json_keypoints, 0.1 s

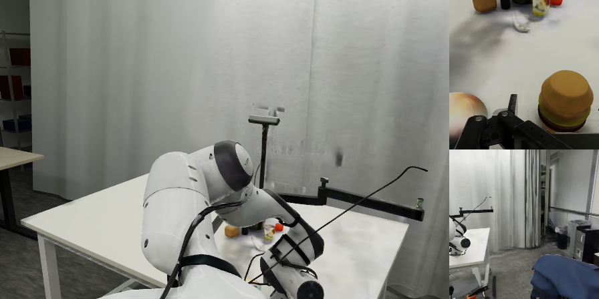R 730 -125 29, 88 20 -43, 22 -97 0, 88. Camera -395 -135 753, 95 18 -25, 18 -98 0
{"arm": {"points": [624.4, -149.5, 81.4, 717.8, -72.6, 29.6, 741.9, -178.1, 29.4]}}

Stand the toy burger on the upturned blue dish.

{"arm": {"points": [633.6, -151.4, 79.5, 728.0, -75.6, 27.7, 750.7, -181.6, 27.5]}}
